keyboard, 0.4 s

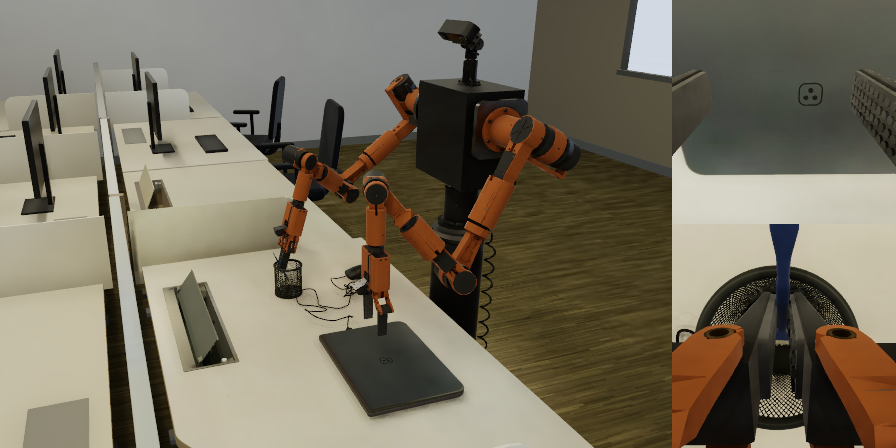R -162 785 1786, -26 96 -11, -39 0 92, 6. L 90 737 1327, 1 100 1, -33 -1 94, 73. Camera 880, 0 34 94, 100 0 0

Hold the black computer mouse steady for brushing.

R> r21 w1 x6
